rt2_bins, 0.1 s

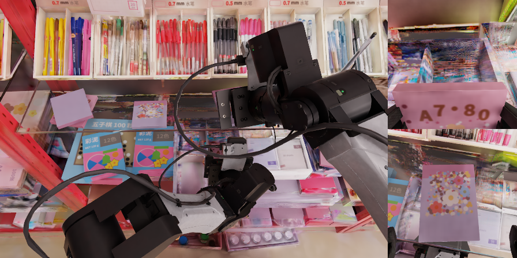R 343 -105 317, 65 12 -75, 20 -98 1, 97. L 359 -88 93, 94 2 -35, 1 -100 -4, 74. Camera 5 8 712, 57 -2 -82, -2 -100 1

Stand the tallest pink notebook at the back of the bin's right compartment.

0 128 128 128 128 128 128 1 128 128 128 128 128 128 80
